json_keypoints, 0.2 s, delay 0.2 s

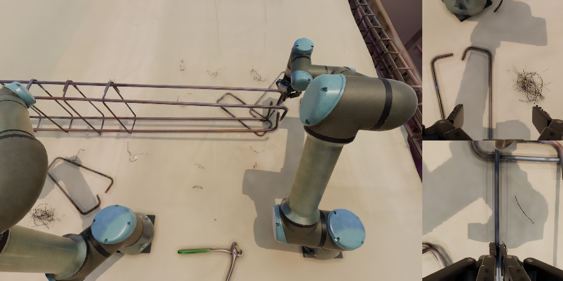R 639 -294 43, 4 -2 -100, 65 76 1, 7. L 174 698 172, -29 -26 -92, -77 64 6, 87. Camera -125 33 956, 49 3 -87, 2 -100 -2
{"right": {"points": [634.7, -291.3, 162.8, 630.8, -303.8, 42.7, 648.1, -283.5, 43.0]}, "left": {"points": [209.3, 729.3, 282.2, 133.3, 732.0, 175.1, 215.2, 663.6, 168.6]}}

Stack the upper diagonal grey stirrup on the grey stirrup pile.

{"right": {"points": [644.8, -290.1, 174.1, 647.3, -303.9, 54.5, 660.4, -288.5, 54.7]}, "left": {"points": [209.2, 729.3, 282.2, 133.2, 732.1, 175.0, 215.4, 663.5, 168.6]}}
